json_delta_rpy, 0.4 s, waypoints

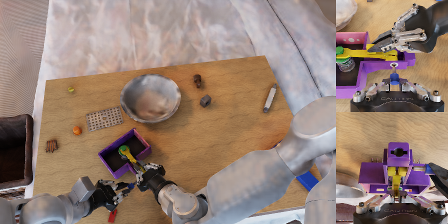R 403 98 166, 67 55 -50, -64 77 -1, 9. L 332 115 138, 44 -53 -72, -77 -63 0, 17. Camera 86 -6 977, 53 0 -85, 0 -100 0

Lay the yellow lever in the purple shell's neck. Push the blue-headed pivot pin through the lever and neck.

{"right": {"position": {"x": -0.9, "y": -0.2, "z": 0.0}, "rotation": {"roll": 0.6, "pitch": 0.1, "yaw": -0.1}, "grip": 0.00}, "left": {"position": {"x": 7.6, "y": -8.3, "z": -0.1}, "rotation": {"roll": -0.1, "pitch": 0.0, "yaw": 0.0}, "grip": 0.02}}
